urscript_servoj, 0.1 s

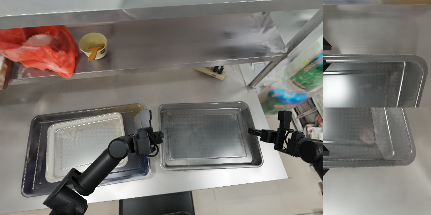R joints 31 -75 -16 -88 -87 42 14, 375 -524 67, 50 27 -82, -4 -94 -34, 13. L joints -27 20 -47 -104 106 37 73, 393 -43 69, 32 -33 -89, -4 -94 34, 13. Camera 181 -16 909, 40 -6 -92, -9 -100 2
servoj([0.5335, -1.3056, -0.2708, -1.5295, -1.5110, 0.7315, 0.2376]) # right
rq_move(225) # right
servoj([-0.4635, 0.3442, -0.8223, -1.8071, 1.8556, 0.6533, 1.2687]) # left
rq_move(225) # left

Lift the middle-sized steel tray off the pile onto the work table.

servoj([0.4694, -1.3082, -0.1888, -1.5044, -1.5026, 0.6971, 0.2536]) # right
rq_move(255) # right
servoj([-0.4590, 0.3448, -0.8272, -1.7911, 1.8291, 0.6492, 1.2376]) # left
rq_move(255) # left
